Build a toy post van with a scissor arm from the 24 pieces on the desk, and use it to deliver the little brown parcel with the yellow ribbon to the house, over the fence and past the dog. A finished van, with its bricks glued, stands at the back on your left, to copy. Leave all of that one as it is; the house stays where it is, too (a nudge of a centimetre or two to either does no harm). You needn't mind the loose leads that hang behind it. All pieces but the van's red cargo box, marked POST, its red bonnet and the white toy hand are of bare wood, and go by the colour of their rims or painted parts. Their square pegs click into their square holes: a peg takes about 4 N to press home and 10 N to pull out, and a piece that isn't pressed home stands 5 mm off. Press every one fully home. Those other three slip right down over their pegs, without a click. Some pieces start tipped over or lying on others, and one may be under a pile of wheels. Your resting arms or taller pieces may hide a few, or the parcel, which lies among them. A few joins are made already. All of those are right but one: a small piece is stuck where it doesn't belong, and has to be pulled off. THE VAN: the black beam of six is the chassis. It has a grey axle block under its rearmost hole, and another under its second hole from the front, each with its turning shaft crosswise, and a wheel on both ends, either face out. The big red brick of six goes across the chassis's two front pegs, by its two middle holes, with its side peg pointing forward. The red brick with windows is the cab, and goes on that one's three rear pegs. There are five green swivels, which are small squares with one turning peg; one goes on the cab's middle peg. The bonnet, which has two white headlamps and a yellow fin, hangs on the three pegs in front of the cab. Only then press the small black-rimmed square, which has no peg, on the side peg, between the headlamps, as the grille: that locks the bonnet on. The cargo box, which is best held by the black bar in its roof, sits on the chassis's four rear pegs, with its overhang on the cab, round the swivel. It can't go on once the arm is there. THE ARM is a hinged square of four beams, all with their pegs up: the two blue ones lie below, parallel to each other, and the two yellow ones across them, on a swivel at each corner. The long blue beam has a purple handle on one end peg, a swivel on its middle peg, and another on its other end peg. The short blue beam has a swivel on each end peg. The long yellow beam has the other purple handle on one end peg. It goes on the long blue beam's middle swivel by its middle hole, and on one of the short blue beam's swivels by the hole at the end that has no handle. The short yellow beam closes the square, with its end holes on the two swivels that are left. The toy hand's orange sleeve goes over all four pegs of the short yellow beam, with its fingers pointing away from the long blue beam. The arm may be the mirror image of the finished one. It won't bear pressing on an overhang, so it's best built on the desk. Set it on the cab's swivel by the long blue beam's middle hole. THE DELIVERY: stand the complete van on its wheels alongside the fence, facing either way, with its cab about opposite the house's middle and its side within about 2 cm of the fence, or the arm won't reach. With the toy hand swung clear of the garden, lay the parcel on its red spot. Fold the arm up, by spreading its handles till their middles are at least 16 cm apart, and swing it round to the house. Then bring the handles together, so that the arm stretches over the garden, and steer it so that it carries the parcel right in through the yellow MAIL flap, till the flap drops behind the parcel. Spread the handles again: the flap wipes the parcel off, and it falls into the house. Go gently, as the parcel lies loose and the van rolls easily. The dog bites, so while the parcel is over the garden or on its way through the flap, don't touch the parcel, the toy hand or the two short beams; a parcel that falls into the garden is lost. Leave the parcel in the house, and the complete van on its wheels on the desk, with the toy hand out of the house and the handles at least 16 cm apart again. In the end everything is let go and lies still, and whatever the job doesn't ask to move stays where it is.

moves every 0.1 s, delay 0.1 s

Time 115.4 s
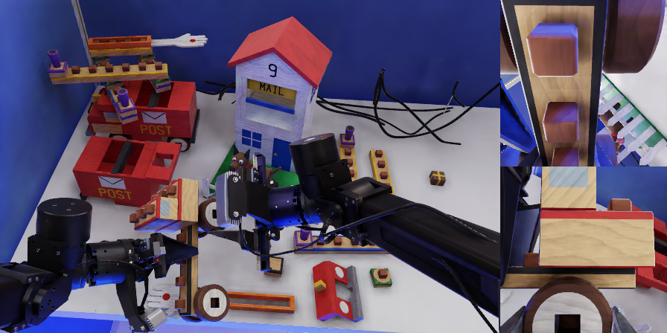C547 R490635351412545517496458591051 L482646341584538538449580533031

R501509501498501498490 L507487496504506496490
R502508500 L508486496505506496490
R502508500 L508486496504506496490
R502508500499501498490 L508486496504506496490
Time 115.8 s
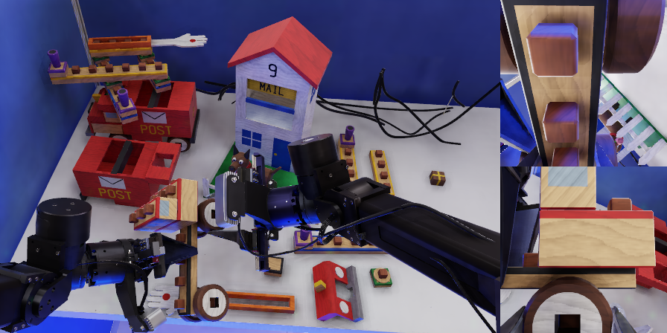C547 R489636352412545517496458591051 L482646341584538538449580533031

R502508500499501498490 L508487496504506496490
R502507500 L507487496504505497490
R502507500 L506489497504504497490
R502506500 L505491497504504498490
R502505500 L505491497504504498490
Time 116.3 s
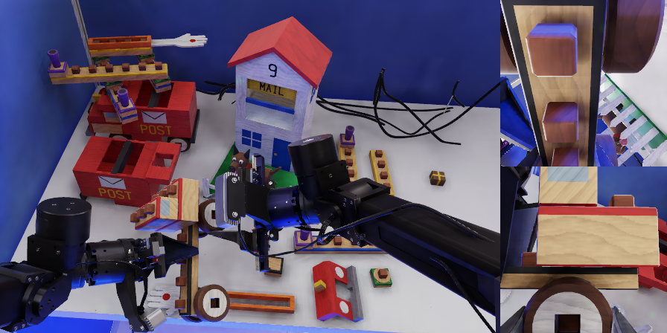C547 R490636352412545516496458591051 L482645341585538537450580534031

R501506499 L505492497503504498490
R501506499498501498490 L505492497503504498490
R501504499 L503496498501502499490
R501502499499501499490 L501500498500501500490
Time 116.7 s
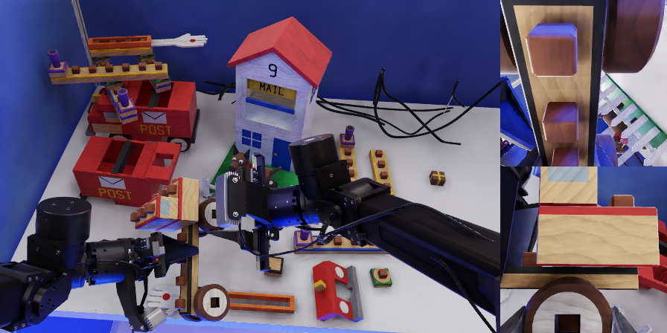C547 R490636352412544516496458591051 L482645341585537537450580534031

R501500498 L499503499498499501490
R500499498500500500490 L497507500497498502490
L497508500497498502490
L497508500497498502490
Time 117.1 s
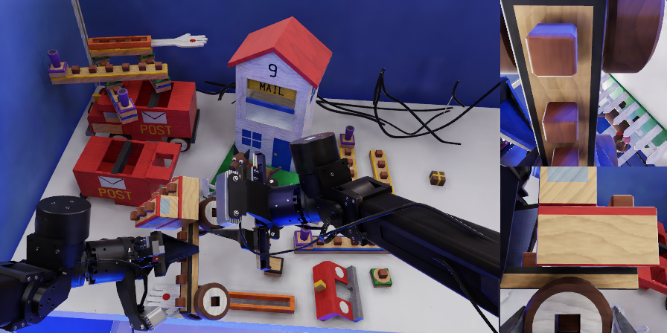C547 R490635352412544517496457590051 L482644341585537537450579535031

L497508500497498502490
L497508500497498502490
L497508500497498502490
L497508500497498502490
L497507500497498501490
L497506501497498501490
L498505501498498501490
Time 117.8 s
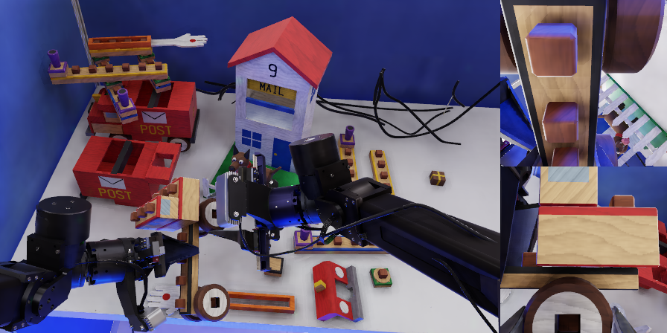C547 R490635351412544517496458590051 L482644341585537537450580534031

L498505501498498501490
L498504501
L498504501
R500499500500500500515 L498504501
R500499500500500500515 L498504501
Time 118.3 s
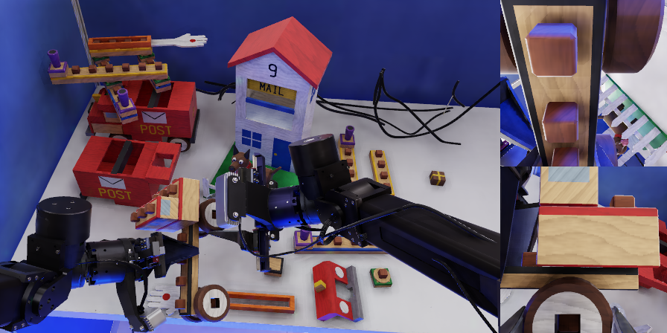C547 R490636351412545517496458591051 L482645341585538536450580534031

R500499500500500500513 L498503501
R499496499 L493506505498495503490
R499496499 L492507506498494503490
R499496499 L494506505498496503490
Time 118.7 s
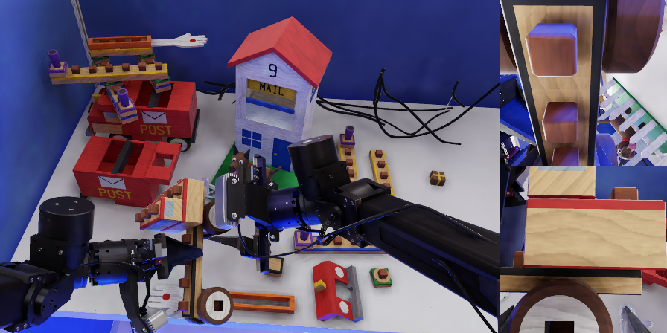C547 R490636351413546517496458591064 L484644340586537535452580536031

R499496499 L496504503499497501490
R506493499 L498502501
R514491498
R522487493
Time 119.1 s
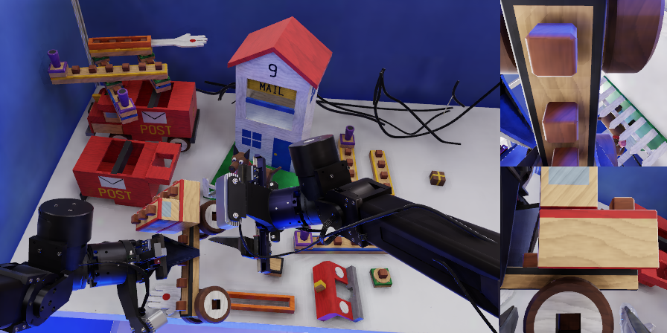C547 R491635351412545516496459591065 L482645340585538537449580533031

R525486487
R517491471 L493499495
R508496458499499499500 L485499489500500501490
R502508466493505489500 L473499476498500501490
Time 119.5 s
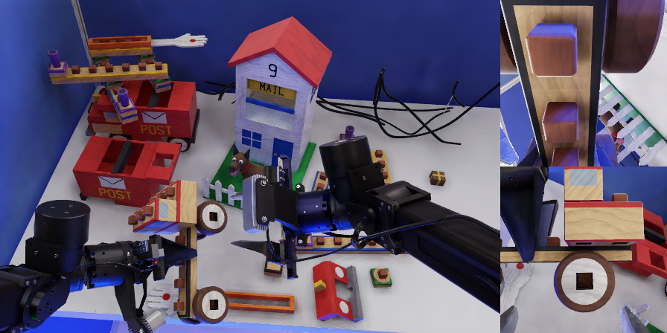C547 R499631344412545517496459591065 L480645340584539538449579532031

R503517481487512479500 L466500465497501500490
R515527490482518465486 L471504472480493495490
R525529492480521456486 L479506485464485491490
R540524489482519449475 L485507497451476487490
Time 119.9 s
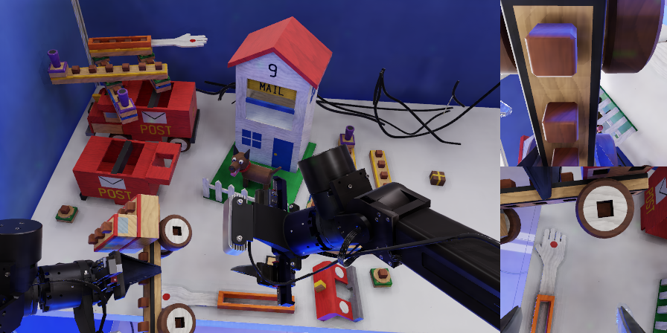C547 R500635336431570519499474596056 L468645332582542540448584518031

R551519483484516445482 L488508504444470485490
R559509483488511446478 L489507509442465485490
R562502484491506447486 L490508508442463486490
R553510496492502458492 L490509507442460486490
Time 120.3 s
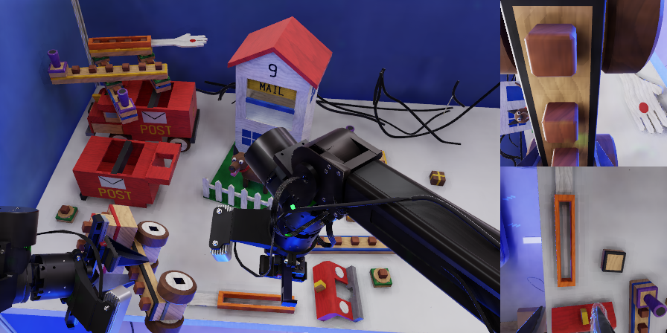C547 R515639333490599512504488599026 L464646334575554539471579447031

R541520506492500469500 L490509506443458487490
R529534515492499481500 L491509506445456487490
R524540519493499488500 L491508505446455488490
R517532514496499494500 L491508503448453489490
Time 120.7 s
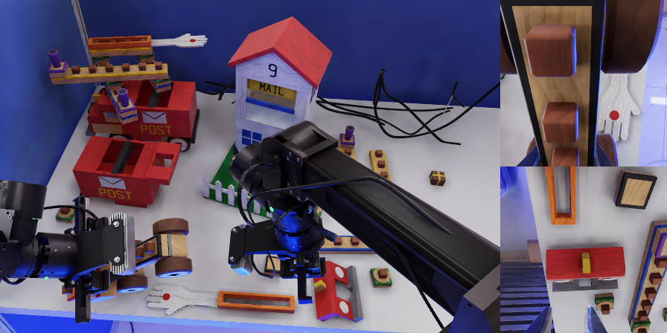C547 R528648336524597502503497600022 L460647339564568536522529407031

R511522506498498496500 L491507502449451491490
R506509501499498497500 L491507500451448492490
R505504499499498497500 L491506499452447493490
R505501499 L491506497454445495490
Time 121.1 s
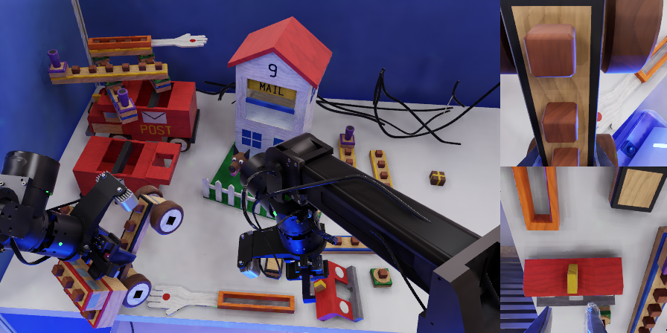C547 R530656339526597500503499600022 L457648342552580529573475437031

R505501499 L490505497456444496490
R505500499 L490504495459442498490
R505500499 L490503495460440500490
R504501499 L491502495463439502490
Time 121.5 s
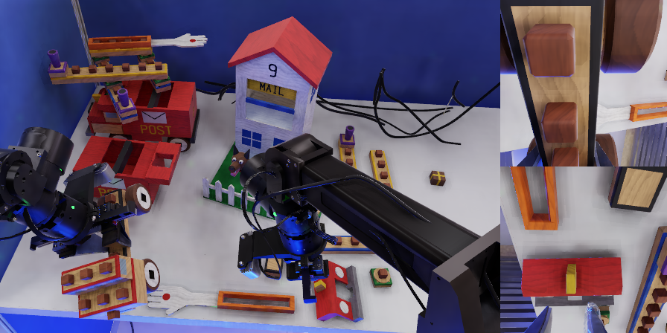C547 R531656339526596501502499600022 L454648345539590519590458515031

R503501499 L490502495464438504490
R502500499 L492502495468438506490
L494502496470438508490
L503505503476449508490
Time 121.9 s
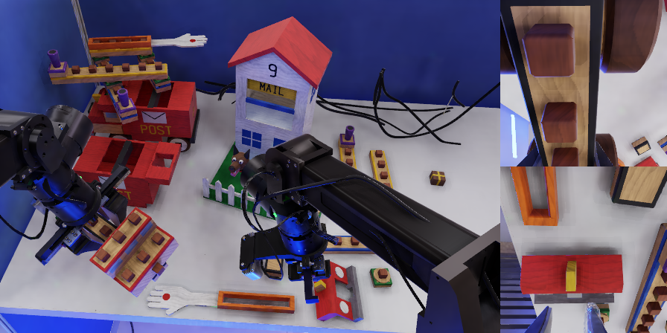C547 R531656339528596500502499600022 L452647349525596509551479583031

L510509509481460508490
L522517515487477506490
L530522518492490504490
L522523509494497502490
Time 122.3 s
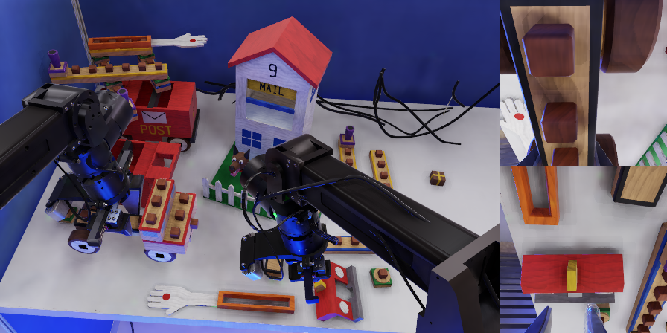C547 R531656339528596500502499600022 L459651358516599503512495599031

L509520499495499502490
L499510493495499502490
L496504494496499502490
L496503491496499503490
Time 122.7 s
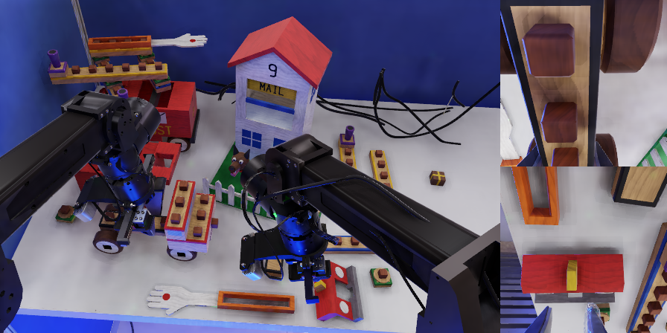C547 R531656339528596500502499600022 L464656361517599502511497599031

L496502491496500503490
L495502491496500502490
L495502491496500502490
L497501492496500502490
